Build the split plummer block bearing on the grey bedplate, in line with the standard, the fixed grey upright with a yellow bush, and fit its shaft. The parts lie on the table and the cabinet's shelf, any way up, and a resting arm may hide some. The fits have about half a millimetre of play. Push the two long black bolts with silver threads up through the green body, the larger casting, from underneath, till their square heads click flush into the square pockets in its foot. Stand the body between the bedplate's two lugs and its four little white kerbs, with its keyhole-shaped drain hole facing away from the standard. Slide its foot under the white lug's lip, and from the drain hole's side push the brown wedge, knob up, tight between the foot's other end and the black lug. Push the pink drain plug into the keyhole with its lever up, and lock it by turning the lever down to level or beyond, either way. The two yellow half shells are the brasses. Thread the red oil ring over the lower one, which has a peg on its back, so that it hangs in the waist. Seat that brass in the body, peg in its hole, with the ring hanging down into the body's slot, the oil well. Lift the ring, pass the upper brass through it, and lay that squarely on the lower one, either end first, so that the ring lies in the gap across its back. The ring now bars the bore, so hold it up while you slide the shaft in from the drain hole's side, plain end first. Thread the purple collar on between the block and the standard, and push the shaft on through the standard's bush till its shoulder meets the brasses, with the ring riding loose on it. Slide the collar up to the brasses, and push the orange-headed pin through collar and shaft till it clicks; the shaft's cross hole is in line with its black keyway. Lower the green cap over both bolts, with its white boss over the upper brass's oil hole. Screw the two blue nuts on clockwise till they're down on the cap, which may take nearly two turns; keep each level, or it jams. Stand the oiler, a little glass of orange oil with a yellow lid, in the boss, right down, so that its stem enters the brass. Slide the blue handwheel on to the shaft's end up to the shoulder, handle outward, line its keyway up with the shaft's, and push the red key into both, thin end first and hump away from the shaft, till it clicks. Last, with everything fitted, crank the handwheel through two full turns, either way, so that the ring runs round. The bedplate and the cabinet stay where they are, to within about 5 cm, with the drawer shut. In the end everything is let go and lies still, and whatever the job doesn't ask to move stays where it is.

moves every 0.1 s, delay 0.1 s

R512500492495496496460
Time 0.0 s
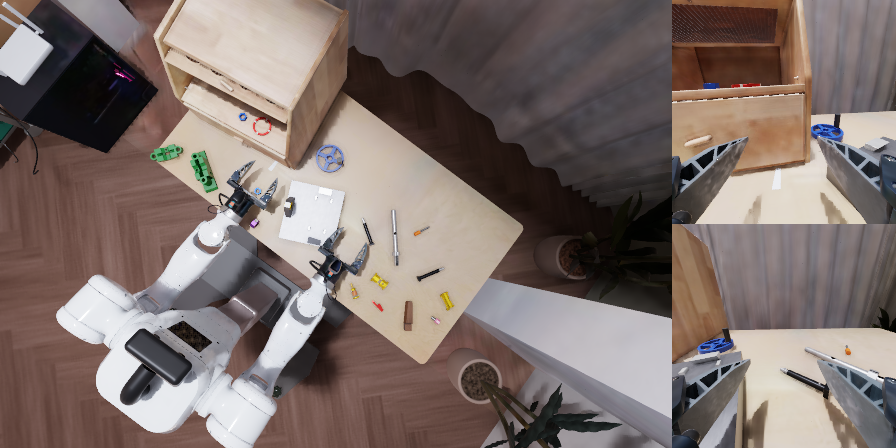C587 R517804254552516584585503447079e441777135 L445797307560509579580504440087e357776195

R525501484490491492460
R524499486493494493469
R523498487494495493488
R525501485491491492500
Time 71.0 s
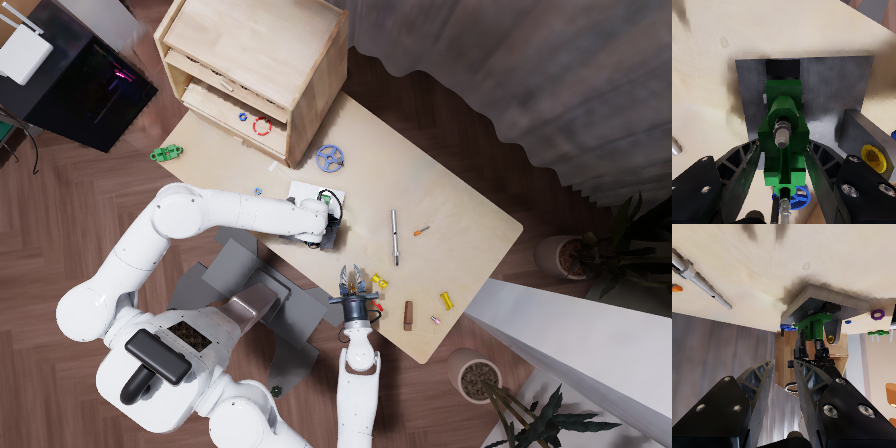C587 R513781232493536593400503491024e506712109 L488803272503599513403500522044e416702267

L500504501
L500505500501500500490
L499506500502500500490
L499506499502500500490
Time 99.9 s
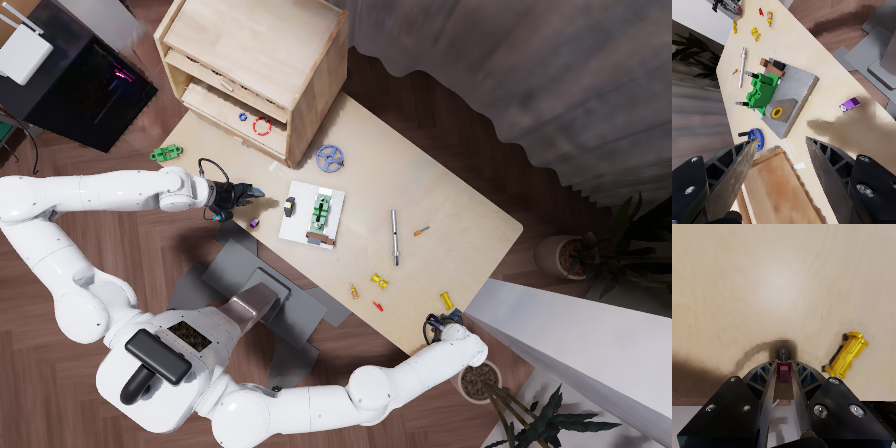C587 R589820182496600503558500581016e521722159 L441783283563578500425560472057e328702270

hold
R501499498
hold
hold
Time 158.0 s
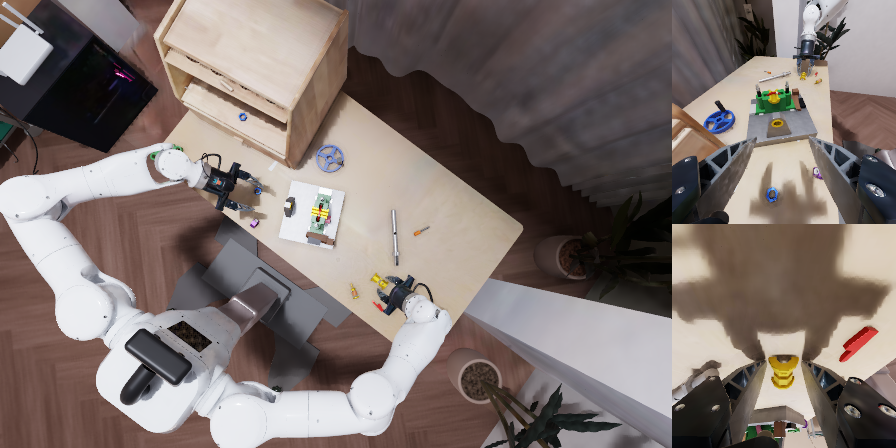C587 R541820215460587530439500420026e522715157 L441782283575560471463501407065e328709271

R500500499500500500474
R500500499500500500475
R501500499500500500475
R501500499500500500475
hold
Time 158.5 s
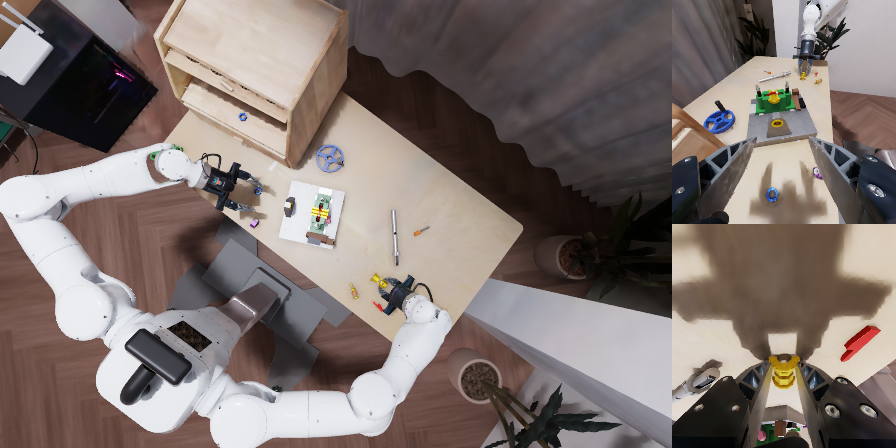C587 R542820215460587530439500420026e522715157 L441782283575560471463501407065e329709271

hold
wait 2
R500488500 L507500499505505500460
R499476501 L515499497511511501460
R492476514501498500490 L518496496511512501466
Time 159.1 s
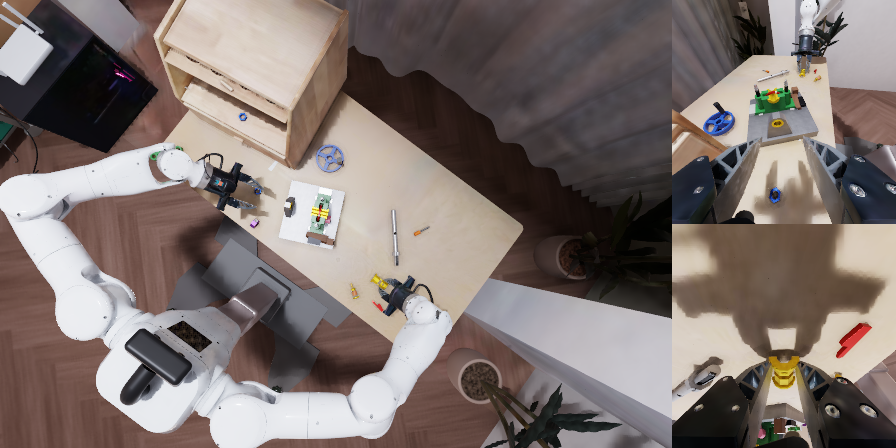C587 R541815215460587530439500420026e522712156 L445782282571564470454509412026e332708273

R484482525501495500490 L516497497509510500485
R482486527500493500490 L512499498508509500494
R482488529500493500490 L511498498508508501500
R481490530500494500490 L512497498508508501500
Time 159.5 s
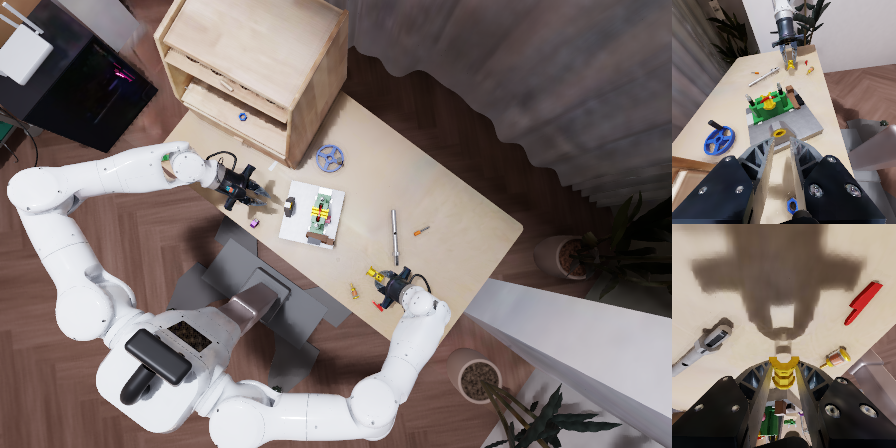C587 R535810224458587527445499416026e522709158 L450781281567568469444518419016e338707276

R479490531501493500490 L512497497508509501500
R486493521501495500490 L508498498505506500500
R487493521500496500490 L508498498505505500500
R484492526500495500490 L510499498507507501500
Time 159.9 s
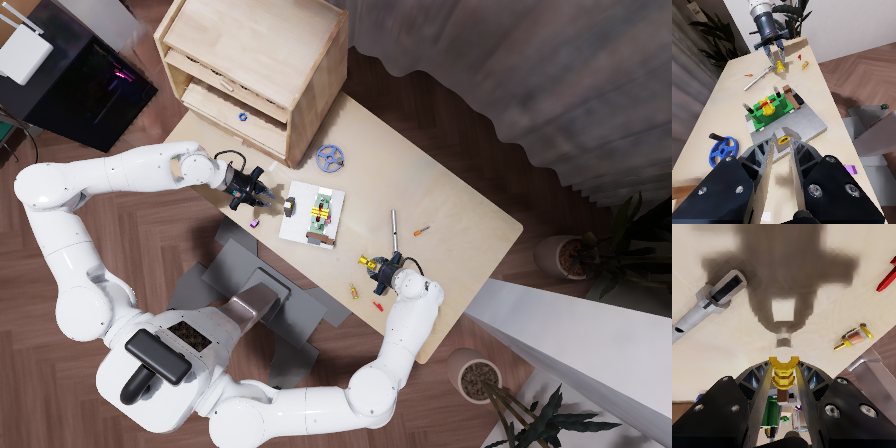C587 R528807234456587523452499412026e521708166 L454781280562572469435526429016e343705279

R479489533501493500490 L513498497508509500500
R487492521500495500490 L508499499505506500500
R488492521500496500490 L507499499505505501500
R485492526501495500490 L510499499507507501500
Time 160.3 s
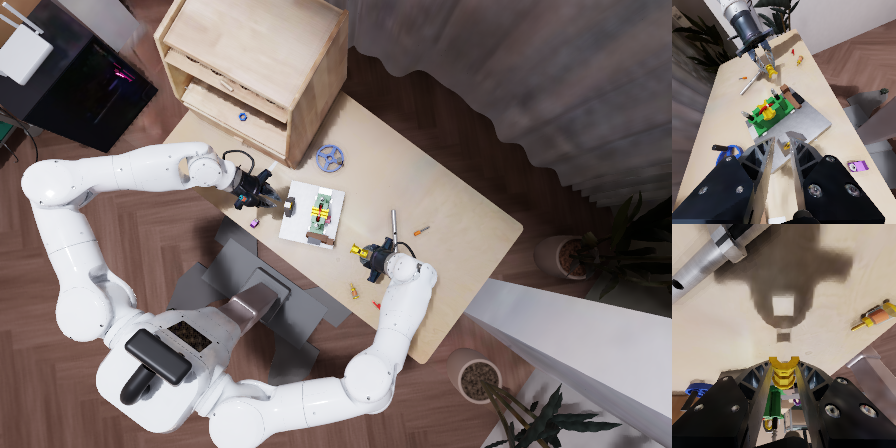C587 R523804242455587520458499409026e520707173 L457781279559575470429531437016e347704280

R479490532501493500490 L512498497507509500500
R487494520500496500490 L508499498505506500500
R487494521500496500490 L508499499505505500500
R484493525500495500490 L510499498507507501500
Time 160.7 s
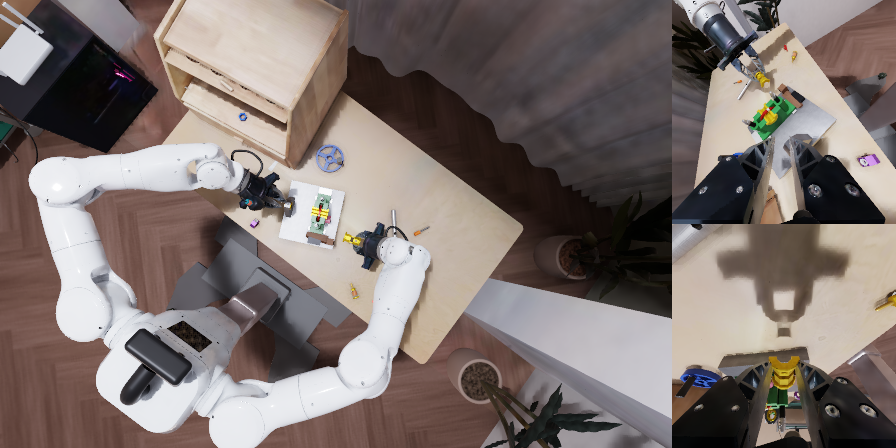C587 R517801252453587517465499406026e517708181 L461780279556578471423536447016e353703282

R478490533501493500490 L512499497508509501500
R487494520500496500490 L508499498505506500500
R487494520500496500490 L507500499505505500500
R485493525500495500490 L510500499507507501500
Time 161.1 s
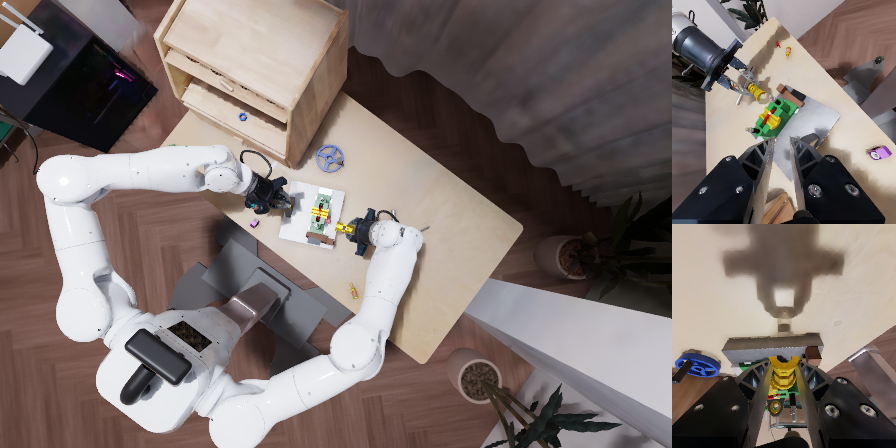C587 R509798263452587513473499404026e512709192 L466780278552581474417540461016e359701283

R478490533501493500490 L512500496508509501500
R487494521501496499490 L507500498505506501500
R495498509 L509502498506507501500
L515504498511511501500
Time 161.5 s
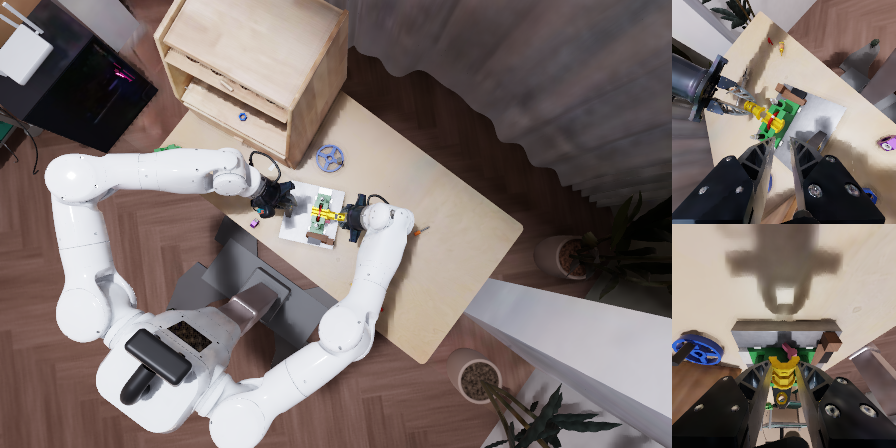C587 R504796270451587511478500402026e508711198 L470780277549584477414542472016e365699283

L518506495512514501500
L518507496512514502500
Re497497504 L516509497511512502500
Re497496504 L514509497510510501500
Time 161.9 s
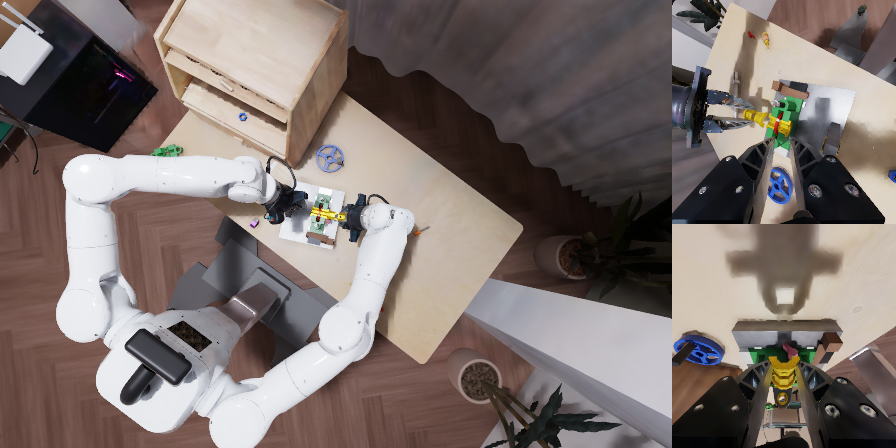C587 R505796270452587511478500403026e508710198 L478783276543589484410543500016e375698283

L510509499508507501500
L505505499504504501500
L504505499503504500500
L505505499504504500500
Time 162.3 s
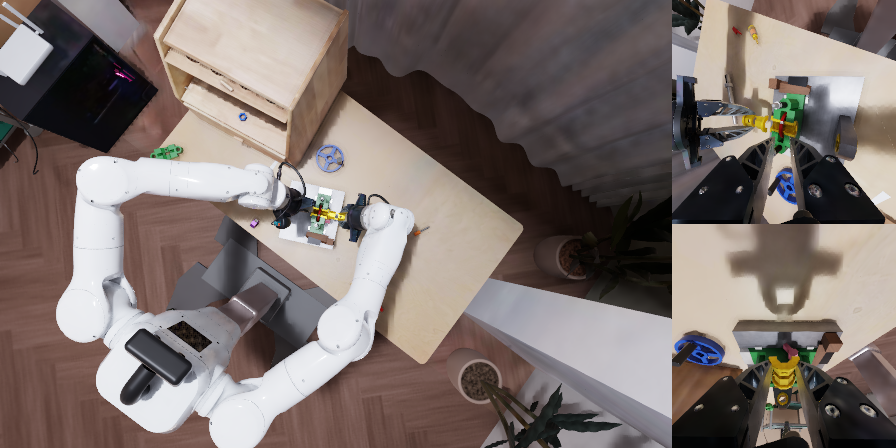C587 R505796270452587511478500402026e507710198 L481785275542590488410543509016e381697282

L505506498503504501500
L504506499503504501500
L504506499504504501500
L505506498504505501500
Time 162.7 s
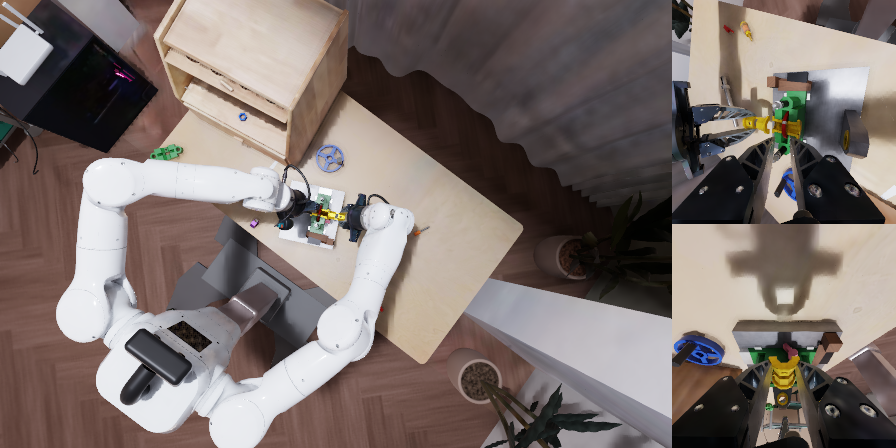C587 R505796270452587511478500402026e507709198 L483786275540591490410541517016e384697282

L503504499502503501500
L500503500
L498502500
L498502499
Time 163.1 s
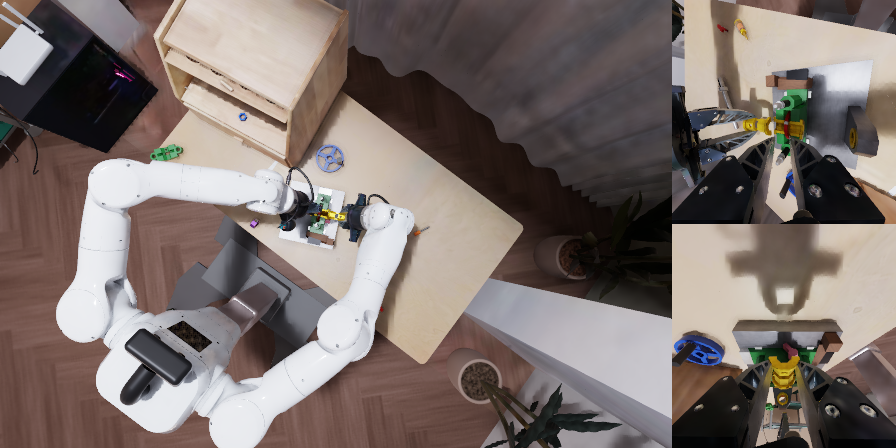C587 R505796270452587511478500402026e507709198 L484787275540591491411540520016e386697281

L498502499
L499502499
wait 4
L503508499
L506515498
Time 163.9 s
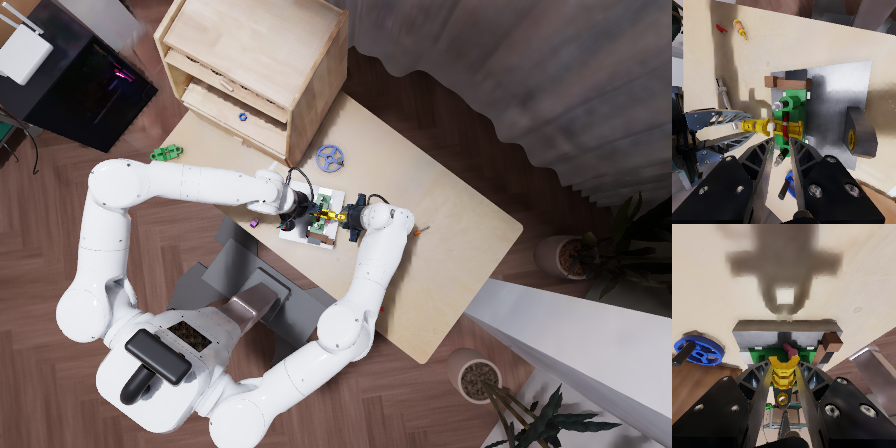C587 R505796270452587511478500402026e507709198 L485790274539592491411540520016e387698281

L506515499
L506511500
L505509501
L504508501
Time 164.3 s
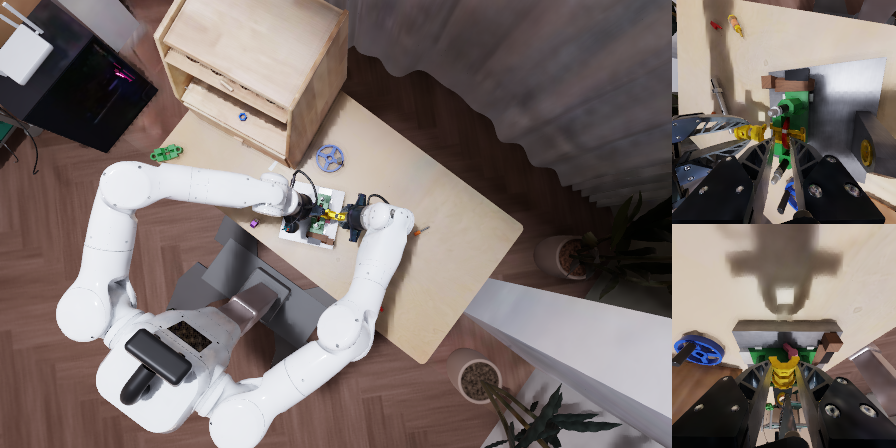C587 R505796270452587511478500402026e507709198 L487794273539592490411540520016e390701281

L504507501
L503504501
L503504502
L504505502
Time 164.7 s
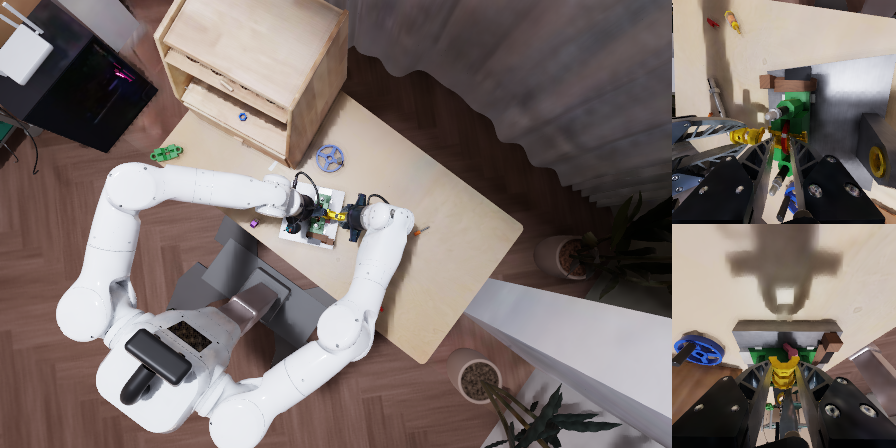C587 R505796270452587511478500402026e507709198 L488796273539592491411540520016e391702280

L503506500
L502504501
L501501502
L501500502
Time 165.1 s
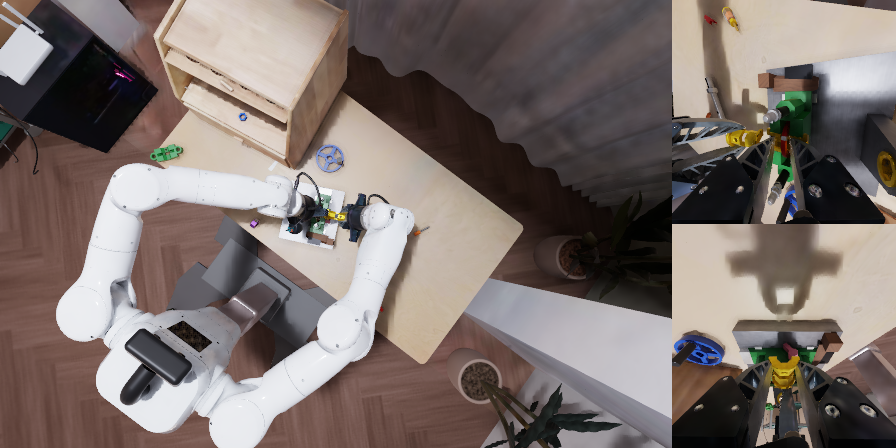C587 R505796270452587511478500402026e507709198 L488798273539592491410540520016e392703280

hold
hold
L501499501500499499484
L501499501500499499484
L500500500500500500493
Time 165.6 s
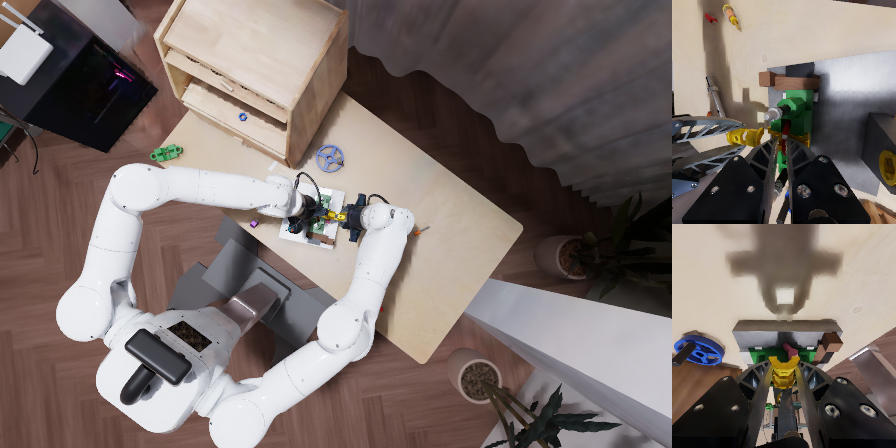C587 R505796270452587511478500402026e507709198 L489798273540591491411541519007e392703280

L500500500500500500494
L500500500500500500494
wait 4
L500495500
L500490500
L501486500
L501486500
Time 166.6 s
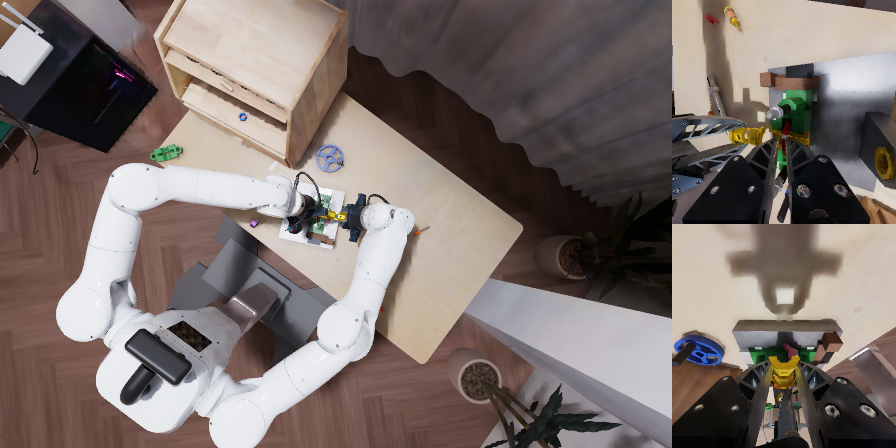C587 R505796270452587511478500402026e507709198 L488795273539592491410540519007e391701280

L501486500
L501486500
L501491500
L501496500
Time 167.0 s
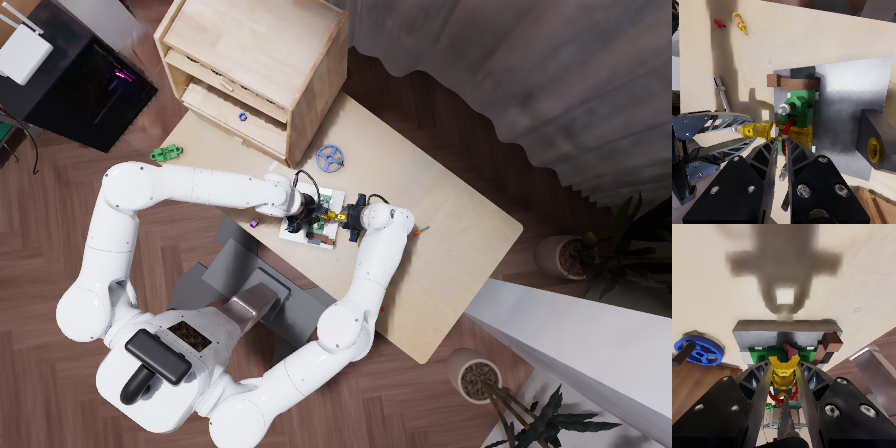C587 R505796270452587511478500402026e507709198 L489791274539592491411540519007e391700280

hold
hold
hold
hold
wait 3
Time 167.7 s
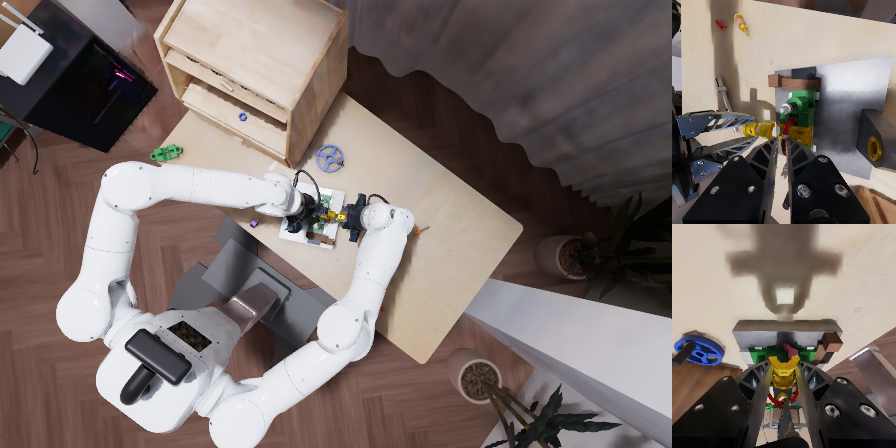C587 R504796270452587512478501403026e507709198 L489791273539591491411540519007e391699280

hold
R493500502
R487501503500501499490
R483501503
R484500501
R491500500
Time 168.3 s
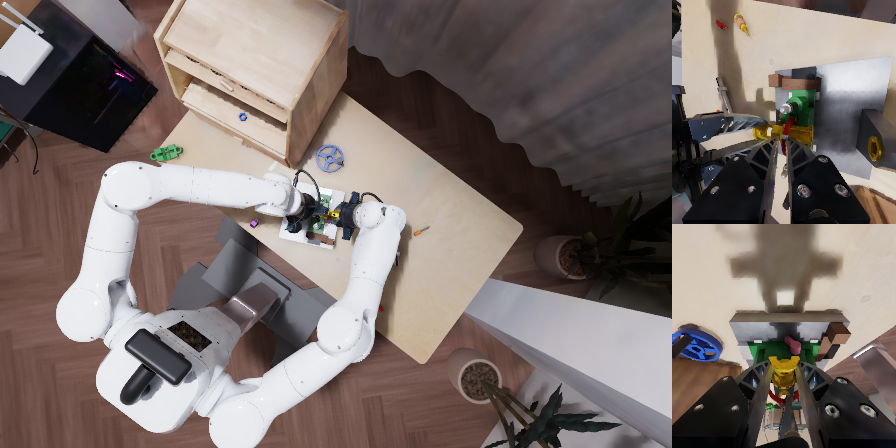C587 R497796272452587512477501403026e507707198 L489791273539591491411540519007e391699280

R493500500
R492501501
R491500501
R494500501
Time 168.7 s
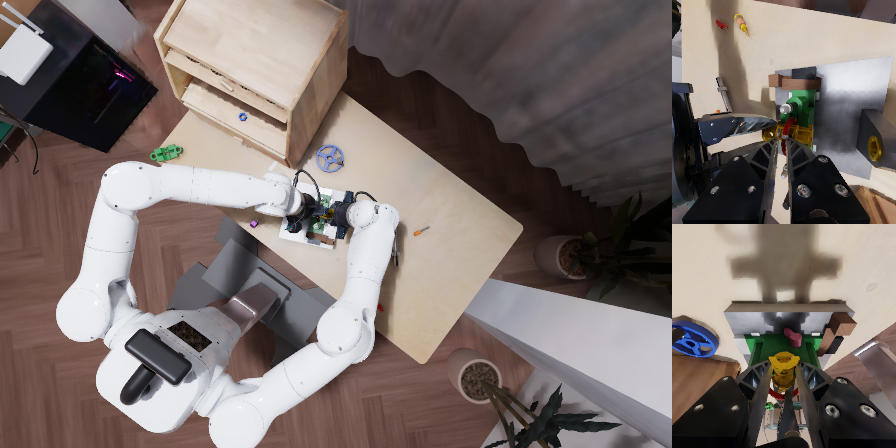C587 R494796273452587512477501403026e507706198 L489791273539591491411540519007e391699280

R495500501
R494501501
R493501501
R495501501
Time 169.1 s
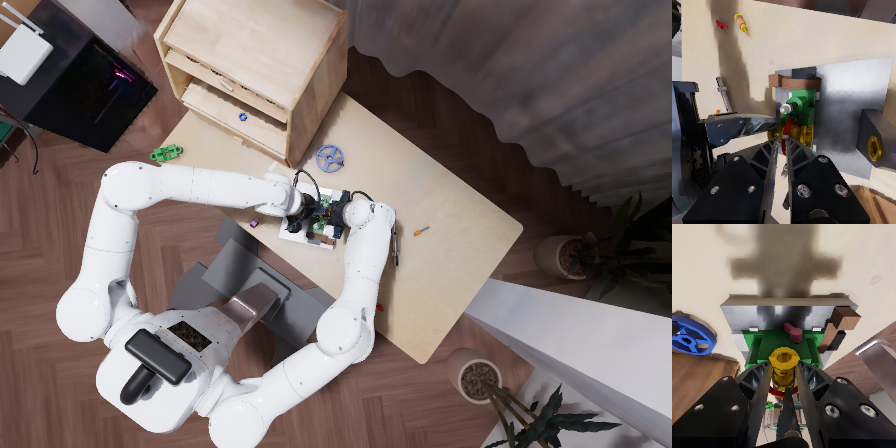C587 R492796273452587512477501403026e507705198 L489791273539591491411540519007e391699280

R497501501
R498502501
R499502500
R499502499
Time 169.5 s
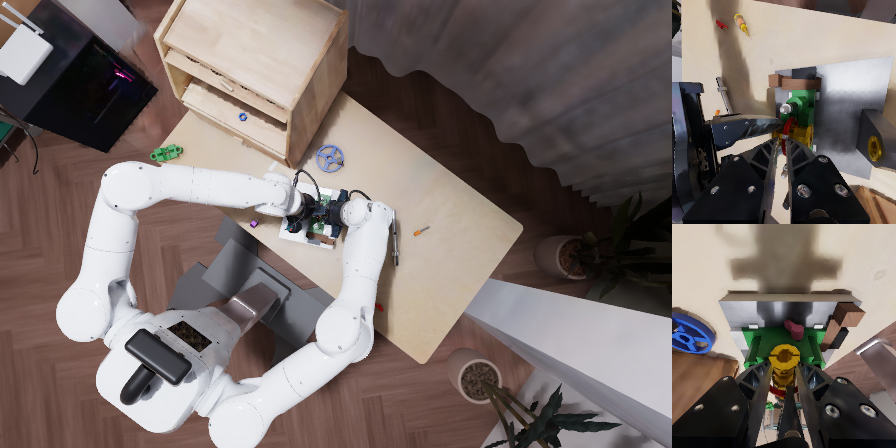C587 R491797274452587512477501403026e507705199 L489791273539591491411540519007e391699280

hold
hold
R501501499500500500514
R501501499500500500507
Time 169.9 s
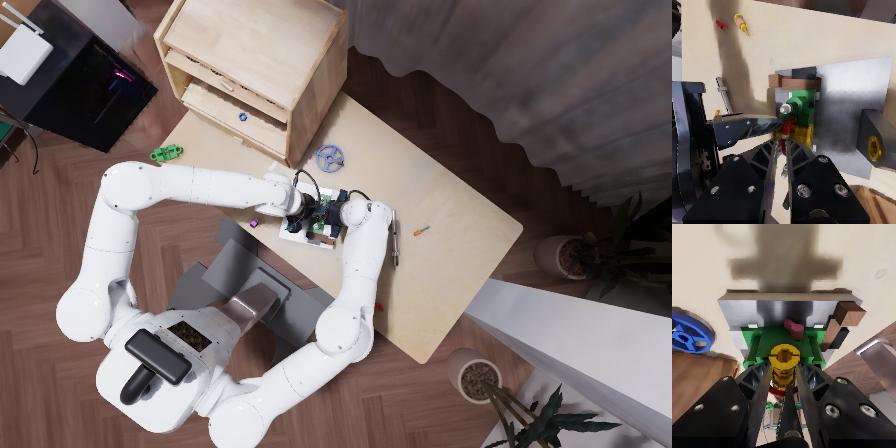C587 R491797274452587512477501403027e507705199 L489791273539591491411540519007e391699280

hold
hold
hold
hold
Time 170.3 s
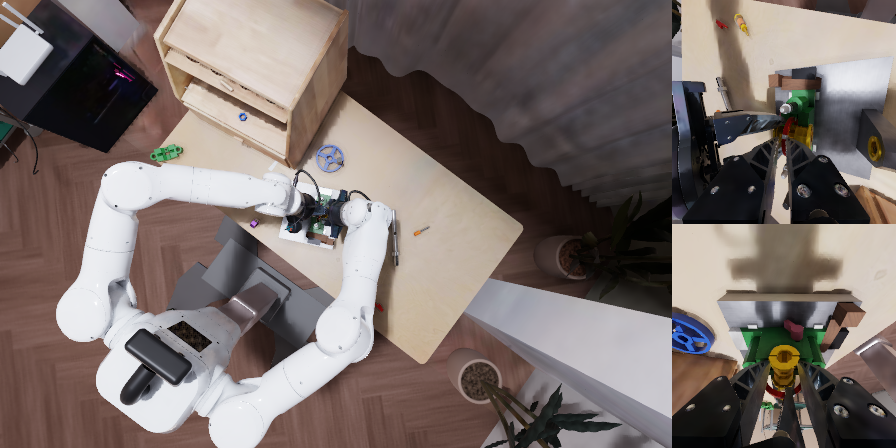C587 R491796273452587512477501403034e508704198 L489791273539591491411540519007e391699280

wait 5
R506490499500500500508
R511479497500500500508
R513479496497507500500
R511486493494514500500
R507495490493516500500
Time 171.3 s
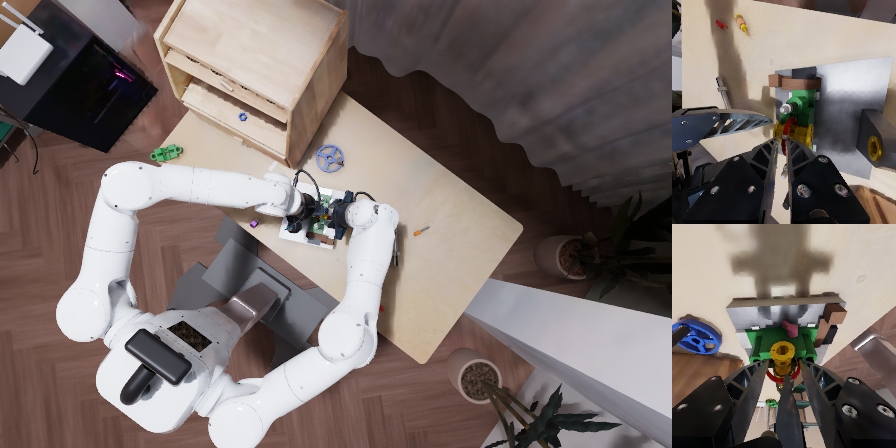C587 R496790271454588513464495407040e510701194 L489791273539591491411540519007e391699280

R506499490493517501500
R504501490492517501500
R504502490492517500500
R503502490492516501500
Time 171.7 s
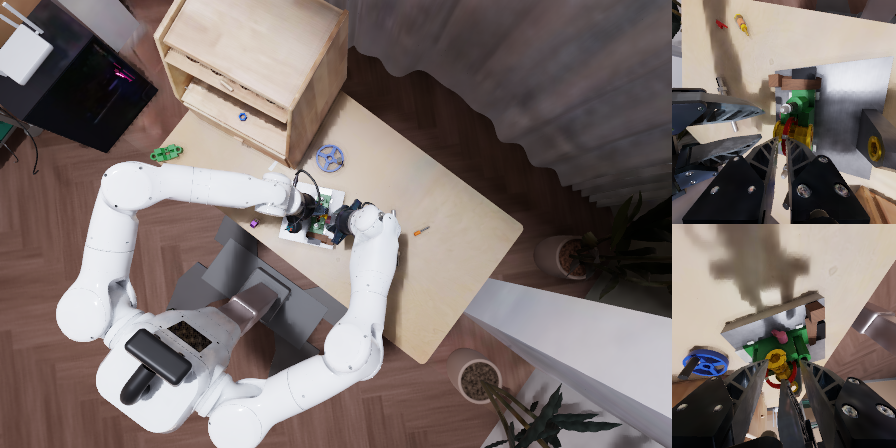C587 R498791267457589514442484420040e512698190 L489791273539591491411540519007e391699280

R504502490492516501500
R505502491492517500500
R504501490492517501500
R505501490493517501500
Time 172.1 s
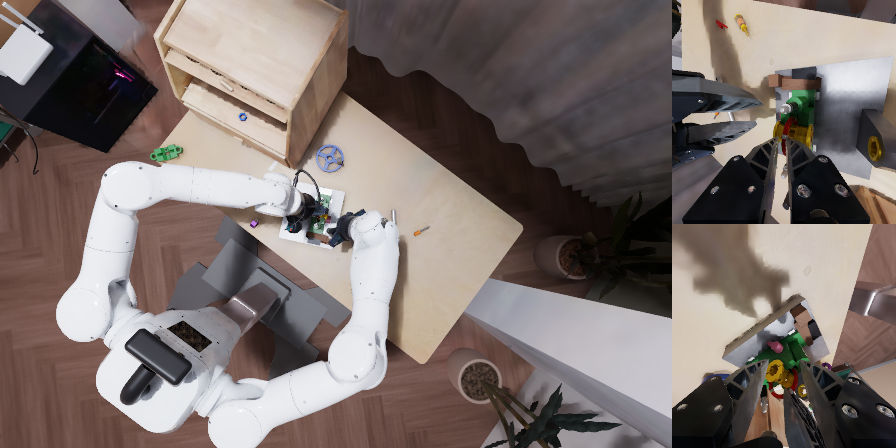C587 R499792263459590514426476437040e514697186 L489791273539591491411540519007e391699280

R505502491493517500500
R504502491493517501500
R504501492493517501500
R505501492493517501500
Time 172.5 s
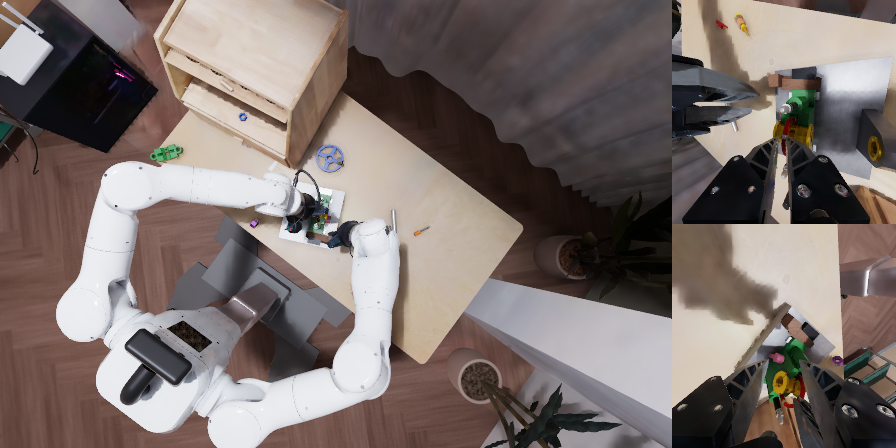C587 R502794259463592514412470462040e516697181 L489791273539591491411540519007e391699280

R504500493493517501500
R505501493493518501500
R505502492494517501500e500492495
R505503492494517501500e499489497
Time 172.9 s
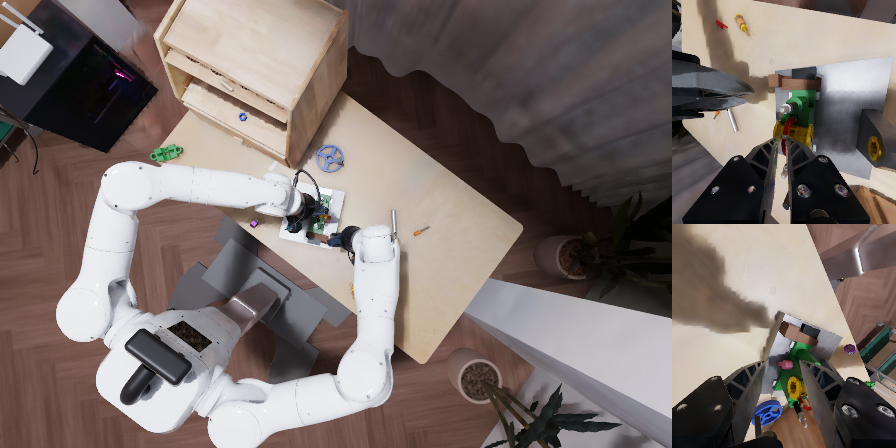C587 R504794256464592515407466490040e518697177 L489791273539591491411540519007e391699280

R509503491493517500500
R507502492494517501500
R507502492494518501500e498489499
R506501493494517501500e495484504
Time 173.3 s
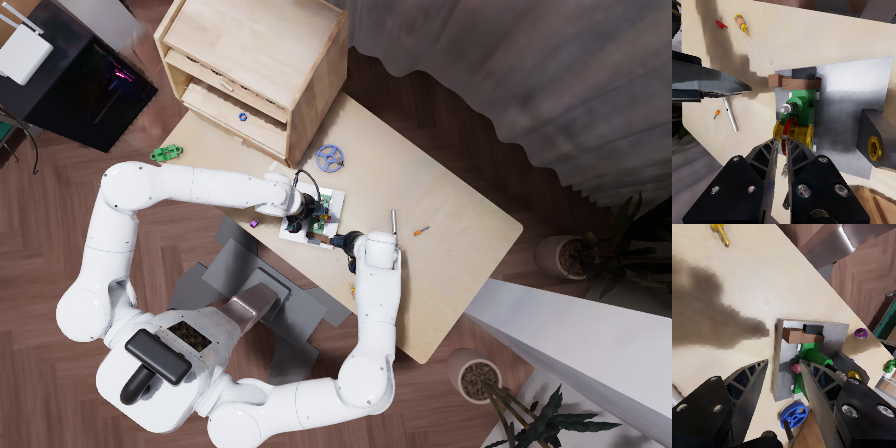C587 R507796253467593516408464518040e518694175 L489791273539591491411540519007e391699280

R510502492493517499500
R509503493494518500500
R508502493494517501500
R508502493495515501500e494487506
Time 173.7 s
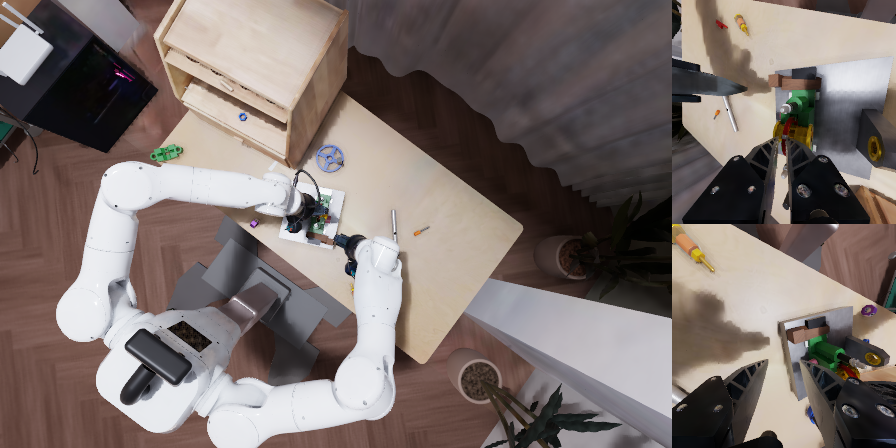C587 R511797250471594515417467545040e516689176 L489791273539591491411540519007e391699280

R507501496496513500500e493486507
R507501495496511499500
R506501496496511500500
R505502496496511500500
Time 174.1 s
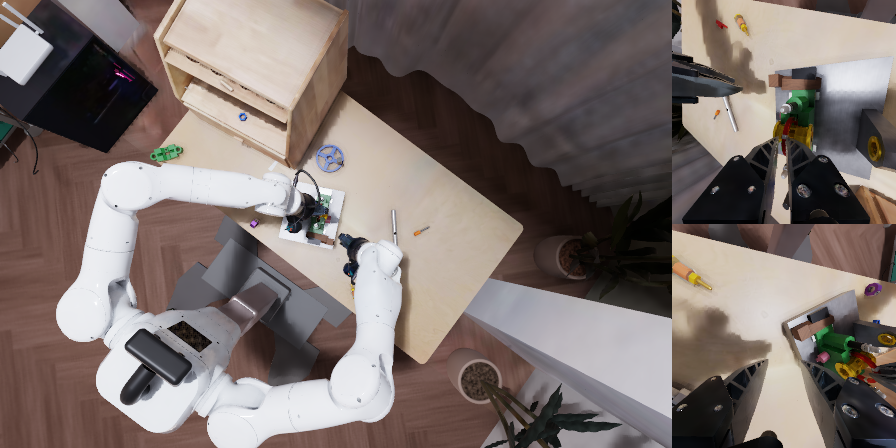C587 R513798249473595515428469562040e515686177 L489791273539591491411540519007e391699280

R506502496497511500500
R504500497498507500500
R502499499
hold
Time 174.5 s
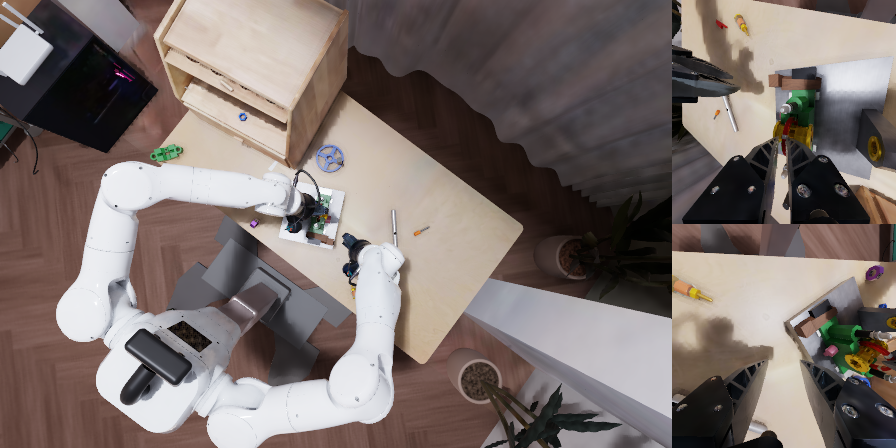C587 R515798247475595515434471570040e515685178 L489791273539591491411540519007e391699280

hold
R503501499498507500500
R507502496496515501500
R510502494496518501500
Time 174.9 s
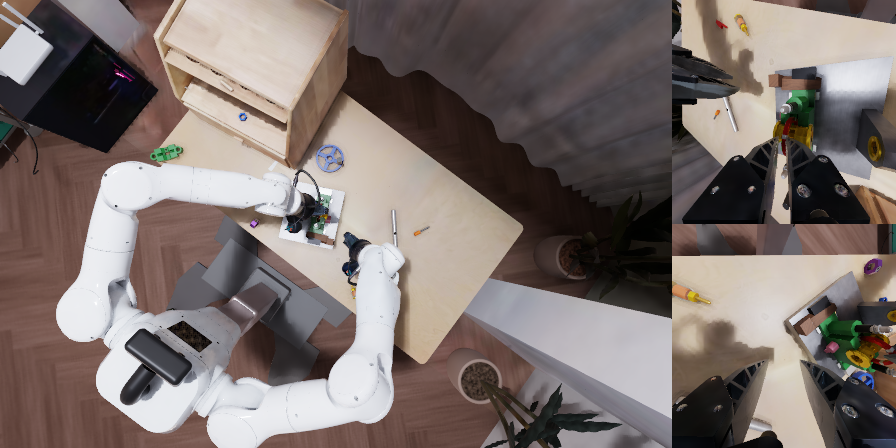C587 R516798247475596515443473577040e514684178 L489791273539591491411540519007e391699280

R510502494496518500500
R510503494495518501500
R510503494496518501500
R511503496496518500500
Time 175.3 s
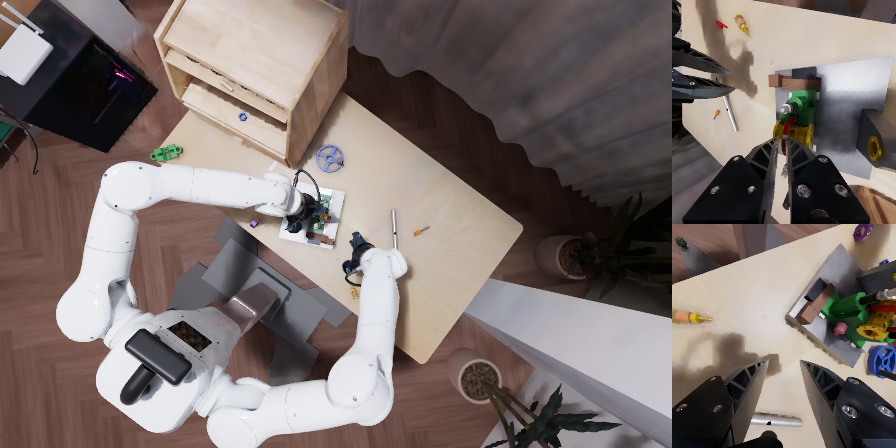C587 R520800245479596516467477592040e514684177 L489791273539591491411540519007e391699280

R510502495496518501500
R511502495496518501500
R512502495497519500500
R512502496497519500500
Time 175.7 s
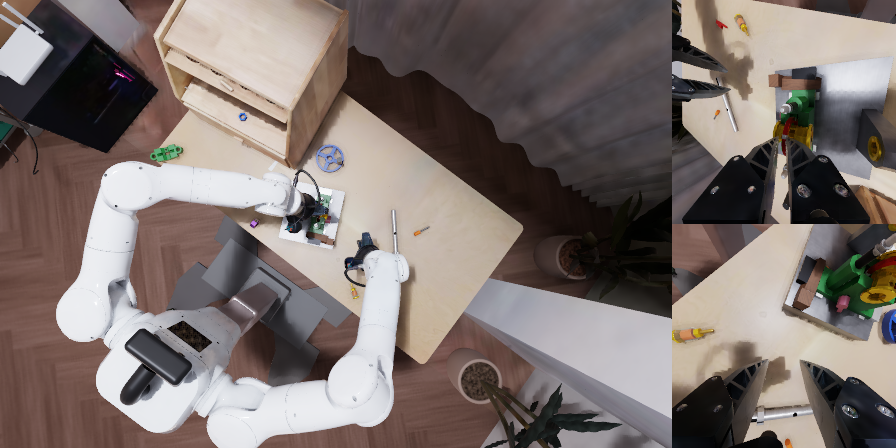C587 R524801243482597516494482598040e514684177 L489791273539591491411540519007e391699280

R511503495497518501500
R512503496497518501500
R512503495497519501500
R512503496497519501500
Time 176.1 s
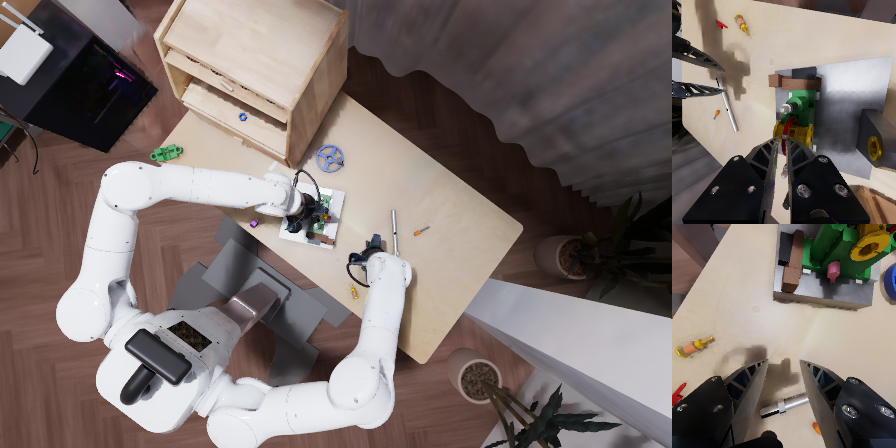C587 R529802241485598516522487597040e515684176 L489791273539591491411540519007e391699280

R512503497497519501500
R512503498498519501500
R512503498498518501500
R513503497498518501500
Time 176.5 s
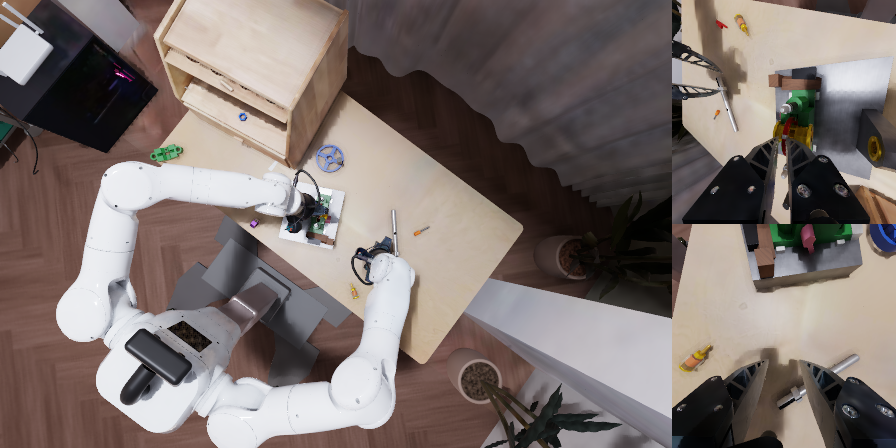C587 R534803240489598516551492586040e516686175 L489791273539591491411540519007e391699280

R513502498499519501500
R513503498499519502500
R513503499499519501500
R514503499498519501500
